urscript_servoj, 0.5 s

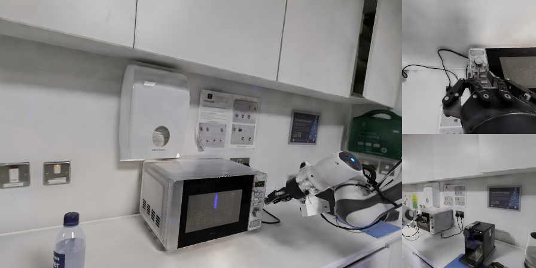R joints -20 -33 53 -159 -17 182 53, 460 259 158, 75 6 -65, -5 100 3, 45. Camera -150 950 469, 87 -49 -9, -48 -87 10
servoj([-0.3424, -0.5736, 0.9212, -2.7730, -0.2882, 3.1819, 0.9315])
rq_move(123)

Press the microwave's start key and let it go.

servoj([-0.2023, -0.6427, 0.8273, -2.8190, -0.2568, 3.0983, 0.9181])
rq_move(0)
